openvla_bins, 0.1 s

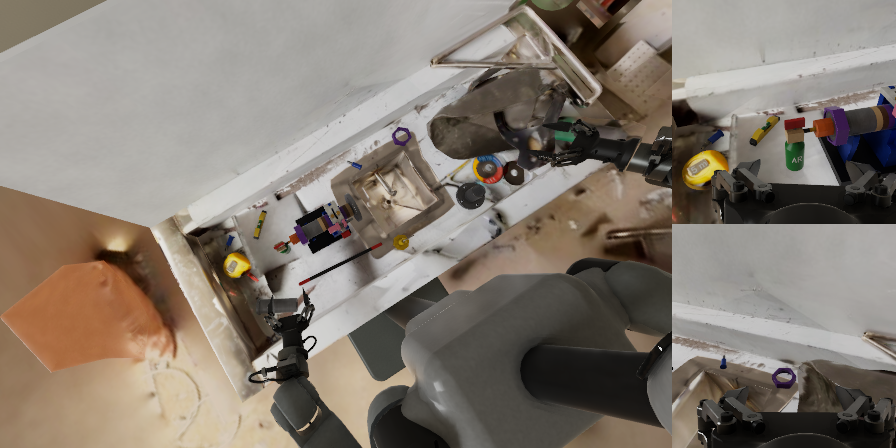R 524 -224 758, -67 -38 64, 60 -78 16, 89. L -138 198 832, -20 -68 71, 97 -24 4, 89. Camera 1069, 0 -18 -98

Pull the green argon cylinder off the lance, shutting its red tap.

120 130 132 128 129 122 255 127 124 130 121 127 138 240
